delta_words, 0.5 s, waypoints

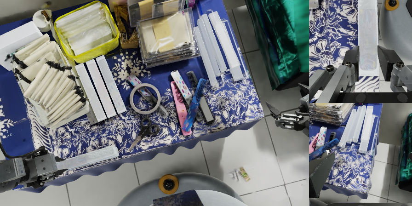R 328 963 217, -40 61 68, 87 2 49, 98. L -256 1098 41, 51 85 15, 29 0 -96, 27. Camera 1153, 0 98 20, 100 0 0

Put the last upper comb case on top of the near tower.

L left 1 down 9 tipaway 0 close 27
